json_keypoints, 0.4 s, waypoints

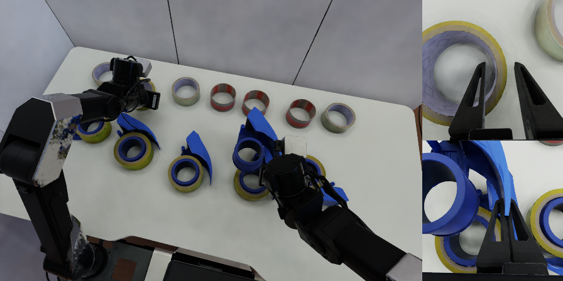R 324 -100 122, 77 14 -62, 18 -98 -1, 4. L 484 291 42, 67 -6 -74, -9 -100 0, 30. Camera 77 8 690, 41 10 -91, 23 -97 0
{"right": {"points": [231.7, -117.5, 195.9, 322.2, -88.0, 121.7, 326.5, -112.1, 121.5]}, "left": {"points": [404.1, 299.1, 131.5, 481.7, 266.5, 42.4, 486.3, 316.5, 42.2]}}

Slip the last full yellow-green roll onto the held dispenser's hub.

{"right": {"points": [231.6, -117.7, 195.3, 322.5, -90.9, 121.1, 326.0, -110.6, 120.9]}, "left": {"points": [405.1, 299.2, 126.3, 481.7, 267.0, 36.4, 486.3, 316.0, 36.2]}}
